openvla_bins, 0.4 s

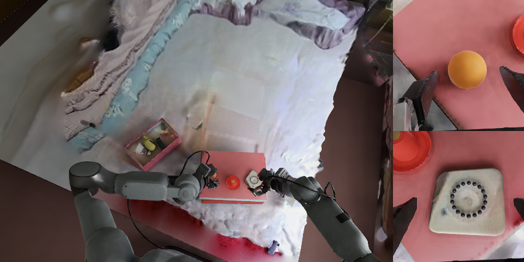R 273 234 1139, -38 8 92, 67 -66 33, 100. L 70 212 1144, 34 5 94, 74 60 -30, 69. Camera 1289, 0 -44 -90

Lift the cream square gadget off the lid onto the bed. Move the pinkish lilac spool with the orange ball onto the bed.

127 129 133 128 128 128 255 129 129 136 128 128 129 173
